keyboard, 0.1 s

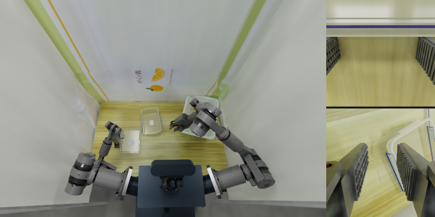R 85 1143 435, -44 90 2, -87 -43 23, 29. L -316 1317 398, 0 100 0, 1 0 -100, 73. Camera 1324, 1 89 46, 100 -1 0

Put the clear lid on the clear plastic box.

R> a26 f6 s6 i1 q2 j3 L> d1
